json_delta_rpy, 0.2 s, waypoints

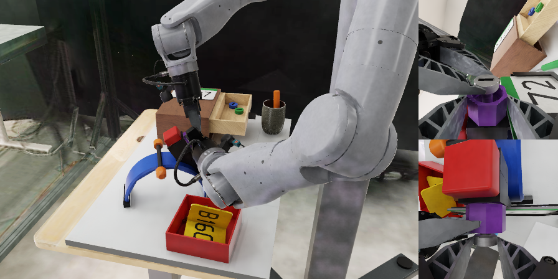R 370 -9 195, -31 22 -92, 20 -93 -30, 25. L 383 9 176, 55 -83 -10, -45 -19 -87, 42. Camera 131 865 680, 20 -85 -49, -97 -23 0

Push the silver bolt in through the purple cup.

{"right": {"position": {"x": 1.8, "y": 0.1, "z": 0.2}, "rotation": {"roll": -0.3, "pitch": -0.3, "yaw": 0.2}, "grip": 0.48}, "left": {"position": {"x": 0.2, "y": 0.1, "z": 0.4}, "rotation": {"roll": -0.2, "pitch": 0.0, "yaw": 0.0}, "grip": 0.00}}
